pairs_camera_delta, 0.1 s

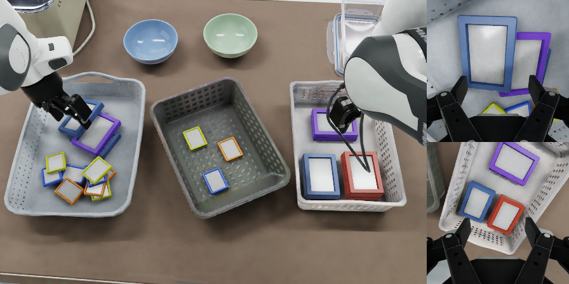R 275 -39 804, 1 48 88, 91 -36 19, 77. L -312 -45 953, 22 55 81, 88 25 -41, 80. Camera 858, -1 -48 -88

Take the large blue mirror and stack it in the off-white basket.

R: rotation rx=+0.0 ry=+0.0 rz=+0.1 grip=-1 | L: position x=-5 y=-4 z=+19 rotation rx=-3.0 ry=+0.5 rz=+4.3 grip=+1
